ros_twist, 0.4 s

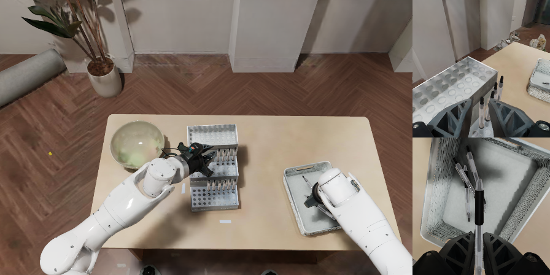R 515 -369 157, 29 -9 -95, -55 80 -24, 8. L 601 16 281, 64 -59 -48, -68 -73 -2, 17. Camera 68 8 1300, 50 2 -87, 6 -100 0

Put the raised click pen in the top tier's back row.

right_twist: {linear: {x: 0.011, y: 0.043, z: 0.029}, angular: {x: 0.31, y: -0.35, z: 0.05}}
right_gripper: {position: 0.000}
left_twist: {linear: {x: -0.053, y: -0.125, z: 0.058}, angular: {x: -0.08, y: 0.10, z: -0.07}}
left_gripper: {position: 0.024}
